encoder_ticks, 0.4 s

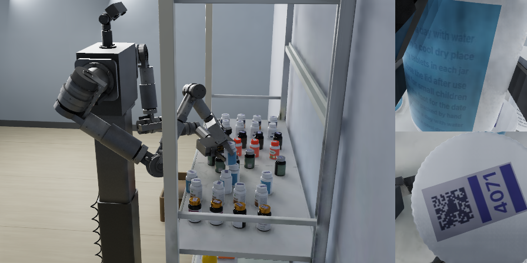R joints 145 -93 -118 -95 14 113 24, 519 -107 183, 54 11 -84, 20 -98 0, 66. L joints -96 -99 145 -92 -3 20 2, 520 -105 143, 55 -82 -13, -83 -56 1, 51. Camera 558 -1776 867, -10 93 -34, 99 10 0
3702,987,706,965,2212,3333,2318,66,954,927,3692,1003,2017,2274,2068,51

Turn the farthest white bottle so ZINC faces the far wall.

3700,992,708,963,2215,3331,2316,61,954,927,3693,1003,2017,2274,2068,41
